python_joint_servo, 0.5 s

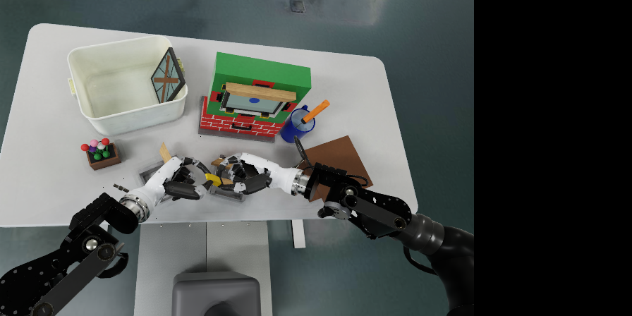R joints 52 -19 18 89 -27 -2 -18, 338 88 155, -27 95 16, 88 31 -37, 17, tips -63 125 174, -72 165 191, -67 123 143, -86 121 132, -107 126 124. L joints -22 50 -44 -121 32 16 26, 342 111 174, 16 -99 -5, 86 16 -49, 16, tips 31 117 190, 33 171 200, 40 128 150, 61 130 141, 82 136 135. Camera 195 170 748, 31 -19 -93, 0 -98 20
right.servo_j([0.900, -0.333, 0.318, 1.550, -0.472, -0.040, -0.306])
right.gripper.move(0.017)
right.move_thumb(-0.063, 0.125, 0.174)
right.move_index(-0.072, 0.165, 0.191)
right.move_middle(-0.067, 0.123, 0.143)
right.move_ring(-0.086, 0.121, 0.132)
right.move_little(-0.107, 0.126, 0.124)
left.servo_j([-0.376, 0.880, -0.764, -2.104, 0.567, 0.284, 0.447])
left.gripper.move(0.016)
left.move_thumb(0.031, 0.117, 0.190)
left.move_index(0.033, 0.171, 0.200)
left.move_middle(0.040, 0.128, 0.150)
left.move_ring(0.061, 0.130, 0.141)
left.move_little(0.082, 0.136, 0.135)

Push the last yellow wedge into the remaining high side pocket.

right.servo_j([0.899, -0.336, 0.321, 1.553, -0.469, -0.044, -0.308])
right.gripper.move(0.000)
left.servo_j([-0.372, 0.887, -0.766, -2.104, 0.565, 0.281, 0.444])
left.gripper.move(0.038)
left.move_thumb(0.031, 0.113, 0.191)
left.move_index(0.033, 0.180, 0.200)
